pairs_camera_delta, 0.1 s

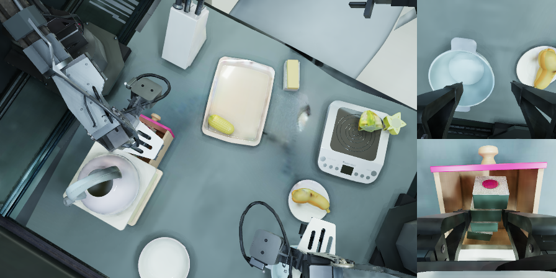R -164 5 691, 1 11 99, 87 49 -6, 37. L 185 235 620, 1 18 98, 31 -94 16, 61. Camera 766, -1 -18 -98

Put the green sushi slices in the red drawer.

R: position x=+3 y=-1 z=+9 rotation rx=-6.1 ry=-3.0 rz=-0.4 grip=-7 | L: position x=+0 y=+0 z=+0 grip=+1
